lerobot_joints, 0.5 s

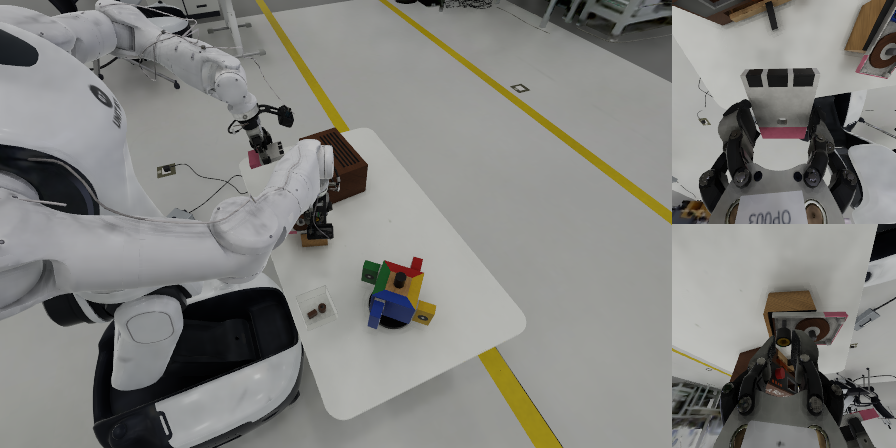R joints -26 -88 1 -52 154 16 -67, 463 26 121, 4 10 -99, -94 34 0, 21. L joints 31 -26 -9 -110 9 35 -62, 390 275 201, 20 -3 -98, -15 -99 0, 73. Camera 281 -559 865, 24 57 -78, 92 -39 0
{"right_j1.pos": -26.4, "right_j2.pos": -88.3, "right_j3.pos": 1.1, "right_j4.pos": -51.6, "right_j5.pos": 153.7, "right_j6.pos": 15.5, "right_j7.pos": -67.2, "right_grip.pos": 18, "left_j1.pos": 30.9, "left_j2.pos": -26.0, "left_j3.pos": -9.3, "left_j4.pos": -109.8, "left_j5.pos": 8.7, "left_j6.pos": 35.1, "left_j7.pos": -62.4, "left_grip.pos": 61}

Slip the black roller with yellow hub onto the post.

{"right_j1.pos": -27.3, "right_j2.pos": -89.9, "right_j3.pos": 0.4, "right_j4.pos": -48.3, "right_j5.pos": 153.1, "right_j6.pos": 16.5, "right_j7.pos": -66.0, "right_grip.pos": 13, "left_j1.pos": 30.9, "left_j2.pos": -26.0, "left_j3.pos": -9.3, "left_j4.pos": -109.8, "left_j5.pos": 8.7, "left_j6.pos": 35.1, "left_j7.pos": -62.4, "left_grip.pos": 55}
